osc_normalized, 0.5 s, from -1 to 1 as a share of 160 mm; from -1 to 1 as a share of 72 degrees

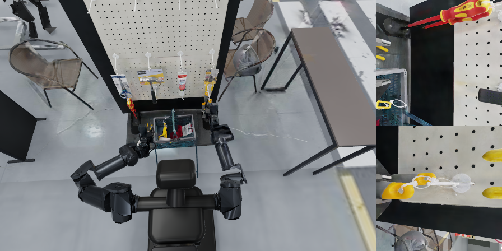R 673 -217 307, 96 5 -26, 5 -100 1, 23. L 509 202 270, 88 4 -47, 4 -100 0, 45. Camera -114 -36 1505, 46 -2 -89, -3 -100 1

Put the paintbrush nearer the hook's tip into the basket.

[0.000, -0.006, 0.012, 0.001, 0.000, -0.004, 1.00, 0.000, 0.000, 0.000, 0.000, 0.000, 0.000, 0.13]
